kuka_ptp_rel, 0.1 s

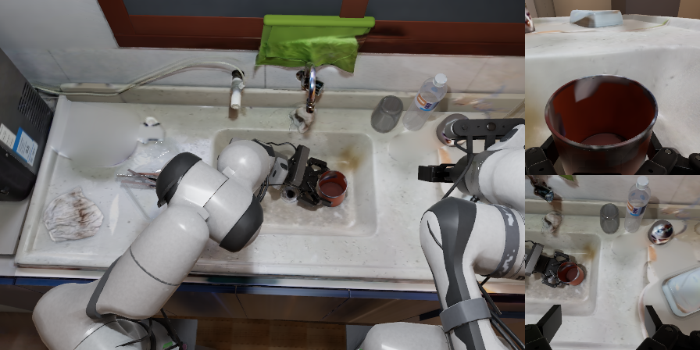R joints -3 -63 -7 -162 -3 126 -10, 345 -357 389, 45 -1 -89, 3 -100 2, 88. L joints -41 67 15 -90 -106 104 152, 478 -196 -62, -23 -91 -34, -97 25 -2, 86. Camera -14 -10 1171, 40 3 -92, 4 -100 -1

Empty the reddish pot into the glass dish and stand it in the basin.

R: GRIP(88.1)
L: PTP_REL {A1 -0.02, A2 0.00, A3 0.04, A4 0.01, A5 -0.04, A6 -0.06, A7 0.00}
L: GRIP(88.4)
